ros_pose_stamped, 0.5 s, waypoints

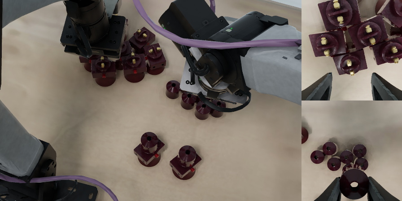R 245 -19 123, 43 -2 -90, -1 -100 2, 28. L 269 199 91, 11 -1 -99, 10 -100 2, 45. Camera -117 2 711, 45 12 -89, 25 -97 0
right_pose: {position: {x: 0.2447, y: -0.0192, z: 0.1231}, orientation: {x: 0.975, y: -0.004, z: 0.222, w: 0.009}}
right_gripper: {position: 0.0278}
left_pose: {position: {x: 0.2688, y: 0.1986, z: 0.0911}, orientation: {x: 0.997, y: 0.049, z: 0.056, w: 0.008}}
left_gripper: {position: 0.0452}

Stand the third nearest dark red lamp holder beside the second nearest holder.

right_pose: {position: {x: 0.2455, y: -0.0175, z: 0.1238}, orientation: {x: 0.975, y: -0.003, z: 0.224, w: 0.006}}
right_gripper: {position: 0.0000}
left_pose: {position: {x: 0.2702, y: 0.1997, z: 0.0639}, orientation: {x: 0.998, y: 0.059, z: 0.002, w: 0.000}}
left_gripper: {position: 0.0443}
